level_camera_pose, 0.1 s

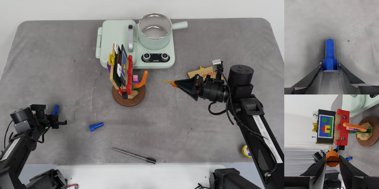R 126 613 319, -88 29 37, 33 94 5, 22. L -381 852 287, 2 78 62, 100 -1 -3, 24. Camera 873, 0 91 42, 100 0 0
R531653330412529537533594505022 L405713322502578562600499497024

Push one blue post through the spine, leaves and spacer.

R527655329414533539541590514000 L405707322503578563600500495001
